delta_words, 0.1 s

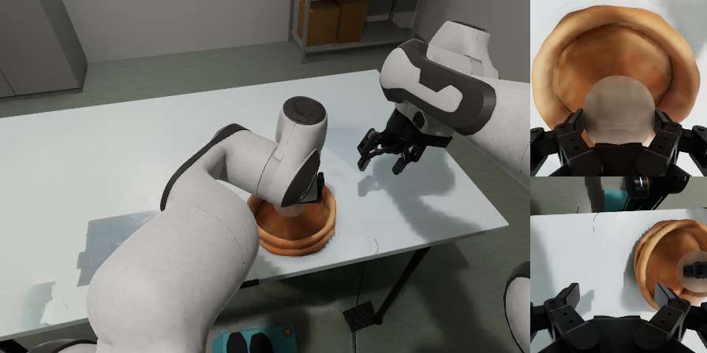R 263 575 548, -25 96 -10, -96 -26 -12, 85. L 61 648 527, 0 97 25, -100 1 -5, 73. Camera 756, 0 74 67, 100 0 0

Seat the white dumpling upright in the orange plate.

R open 1 L right 3 down 10 away 2 tipaway 0 close 40
